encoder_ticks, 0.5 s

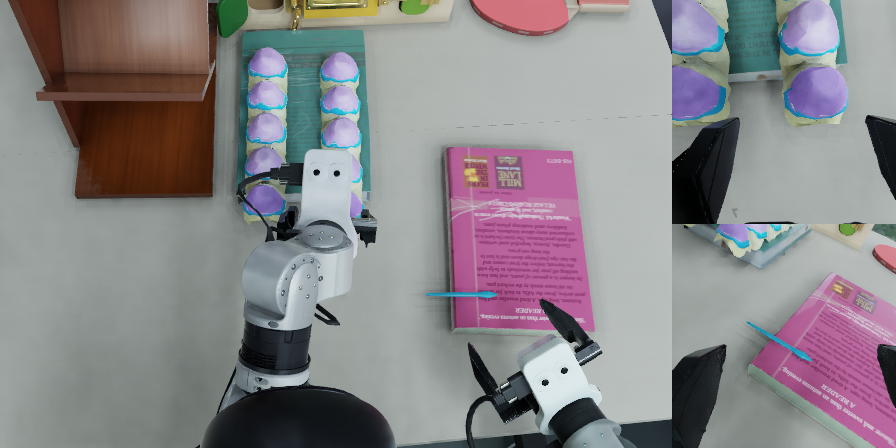R joints 23 -34 -33 -42 23 26 37, 242 -224 108, 88 34 -32, 43 -85 29, 82. L joints -72 -30 20 13 -4 84 38, 385 -42 93, 65 -8 -76, -10 -99 3, 69. Camera 17 -2 854, 42 -5 -91, -3 -100 5
2305,1665,1672,1574,2315,2347,2469,82,1226,1703,2276,2194,2004,3006,2483,69

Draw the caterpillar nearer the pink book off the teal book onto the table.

2305,1665,1672,1574,2315,2347,2469,82,1169,1651,2342,2261,2026,2963,2556,69
